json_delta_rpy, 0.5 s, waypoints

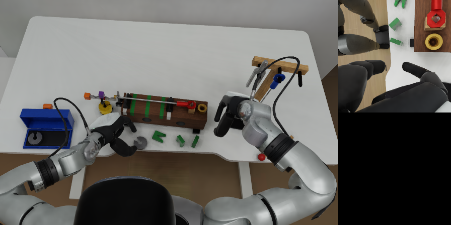R 307 -216 134, -18 32 -93, 96 -14 -24, 28, tips -10 89 192, -11 134 194, -17 98 120, -37 101 116, -58 102 120. L 304 44 40, -1 -57 -82, 100 1 -1, 49, tips -5 71 201, -4 136 206, 5 92 125, 26 97 121, 46 100 126. Camera -22 -13 868, 45 -7 -89, -5 -100 5

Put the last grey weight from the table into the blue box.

{"right": {"position": {"x": 0.0, "y": 0.1, "z": 0.0}, "rotation": {"roll": 0.0, "pitch": 0.0, "yaw": 0.1}, "grip": 0.34, "thumb": {"thumb_x": 0.0, "thumb_y": 0.7, "thumb_z": -0.3}, "index": {"index_x": 0.1, "index_y": -0.4, "index_z": -0.2}}, "left": {"position": {"x": -5.5, "y": -3.5, "z": -1.6}, "rotation": {"roll": -0.3, "pitch": 0.1, "yaw": -0.5}, "grip": 0.56, "thumb": {"thumb_x": 0.0, "thumb_y": 0.8, "thumb_z": -0.2}, "index": {"index_x": 0.0, "index_y": -0.7, "index_z": -0.2}, "little": {"little_x": 0.0, "little_y": 0.0, "little_z": -0.1}}}
